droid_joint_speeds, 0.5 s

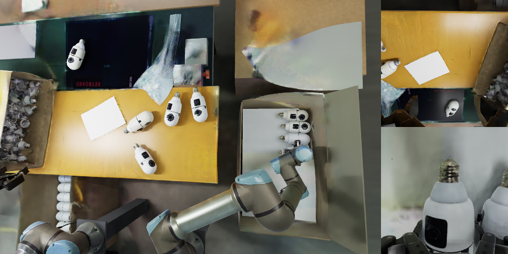R joints 28 -9 74 -160 -93 28, 441 -805 -380, 0 -9 -100, 100 2 0, 69. L joints 72 -126 113 -104 -82 -16, 377 307 409, 46 0 -89, -1 100 0, 88. Camera 487 -483 1192, 6 19 -98, 2 -98 -19

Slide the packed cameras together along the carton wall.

[0.02, 0.01, -0.03, 0.02, 0.00, 0.02, 0.67, 0.00, 0.00, 0.00, 0.00, 0.00, 0.00, 0.00]
